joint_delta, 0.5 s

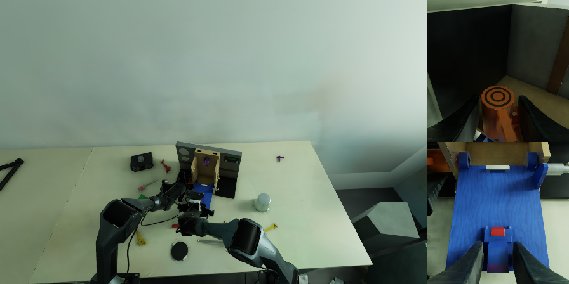R joints 64 122 -75 -54 52 114, 313 7 60, 64 -15 -75, -23 -97 0, 29. L joints -27 122 -55 0 -29 -100, 448 65 52, 75 -39 -53, 53 -12 84, 39. Camera -54 -41 936, 66 -3 -75, -3 -100 1

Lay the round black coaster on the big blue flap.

R521456499538537472541 L491369514488724561545
